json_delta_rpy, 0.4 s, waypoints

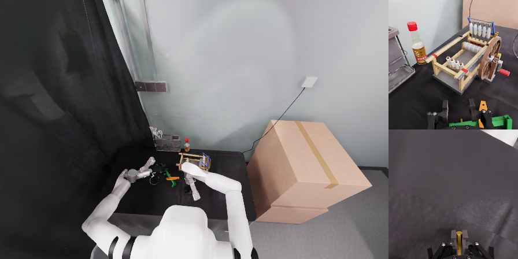R 401 1 36, -17 -8 -98, -45 89 1, 9. L 537 216 130, 54 -75 -38, -81 -59 0, 35. Camera -54 -29 1213, 69 3 -73, 7 -100 3

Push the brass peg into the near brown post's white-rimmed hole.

{"right": {"position": {"x": 2.8, "y": -2.0, "z": 20.9}, "rotation": {"roll": -0.2, "pitch": -0.5, "yaw": 0.1}, "grip": 0.00}, "left": {"position": {"x": -0.1, "y": 0.1, "z": -0.2}, "rotation": {"roll": -0.1, "pitch": 0.0, "yaw": 0.0}, "grip": 0.51}}
